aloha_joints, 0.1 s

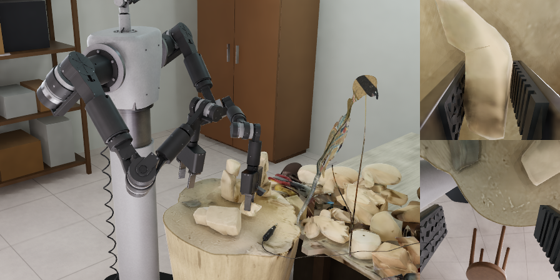R joints -47 74 39 -111 59 123 23, 314 -183 174, -15 1 -99, 75 -65 -12, 64. L joints -127 -114 151 -52 -27 82 -60, 513 -67 48, -2 -18 -98, -2 -98 18, 27. Camera 948 -1675 914, -32 88 -34, 94 34 0
[-2.209, -1.998, 2.641, -0.911, -0.478, 1.424, -1.055, 0.34, -0.828, 1.287, 0.685, -1.934, 1.030, 2.139, 0.397, 0.80]

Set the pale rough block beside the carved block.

[-2.199, -2.001, 2.641, -0.882, -0.473, 1.396, -1.045, 0.00, -0.828, 1.287, 0.685, -1.934, 1.030, 2.139, 0.397, 0.80]
